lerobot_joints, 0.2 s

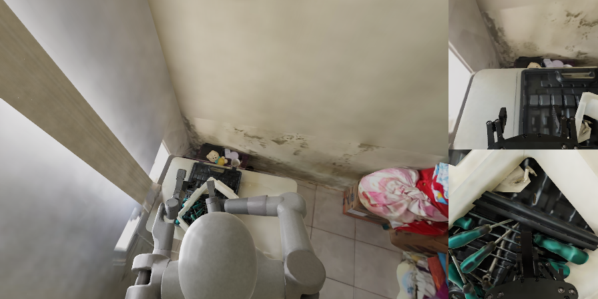R joints 58 6 -105 -82 130 9 -66, 334 71 45, 23 5 -97, 22 -98 0, 15. L joints 12 12 4 -106 -7 37 -4, 472 221 140, 82 -11 -56, -15 -99 -2, 70. Camera 26 -4 1269, 49 1 -87, 1 -100 -1
{"right_j1.pos": 58.1, "right_j2.pos": 5.7, "right_j3.pos": -105.0, "right_j4.pos": -82.0, "right_j5.pos": 130.5, "right_j6.pos": 9.2, "right_j7.pos": -65.6, "right_grip.pos": 22, "left_j1.pos": 12.0, "left_j2.pos": 11.8, "left_j3.pos": 4.1, "left_j4.pos": -105.9, "left_j5.pos": -7.1, "left_j6.pos": 36.9, "left_j7.pos": -3.9, "left_grip.pos": 100}

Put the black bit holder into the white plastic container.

{"right_j1.pos": 56.9, "right_j2.pos": 4.9, "right_j3.pos": -105.6, "right_j4.pos": -79.7, "right_j5.pos": 129.4, "right_j6.pos": 9.4, "right_j7.pos": -64.1, "right_grip.pos": 0, "left_j1.pos": 12.0, "left_j2.pos": 11.8, "left_j3.pos": 4.1, "left_j4.pos": -105.9, "left_j5.pos": -7.1, "left_j6.pos": 36.9, "left_j7.pos": -3.9, "left_grip.pos": 100}
